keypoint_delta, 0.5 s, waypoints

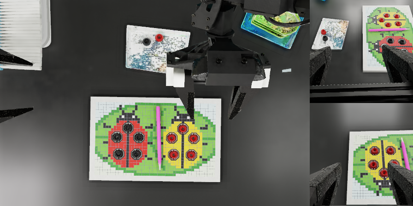R 95 609 -9, 0 54 -84, -100 2 2, 58. L -186 548 30, 94 35 2, 2 0 -100, 59. Camera 730, 1 100 1, 100 -1 0

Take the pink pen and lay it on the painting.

R504495501504498498495497498 L500500500500499505500500496
